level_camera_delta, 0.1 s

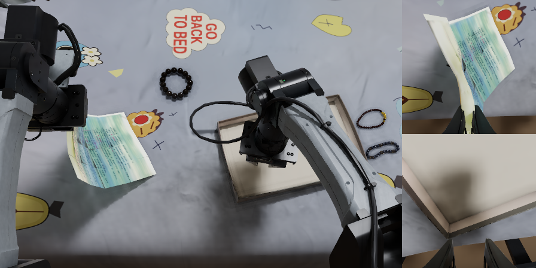R 128 729 285, 1 100 -4, 98 -1 -20, 26. L -227 605 311, -2 97 23, 100 2 4, 8. Camera 873, 0 91 43, 100 0 0

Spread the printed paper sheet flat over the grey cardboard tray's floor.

R466503513502497501501 L482518502494500499492
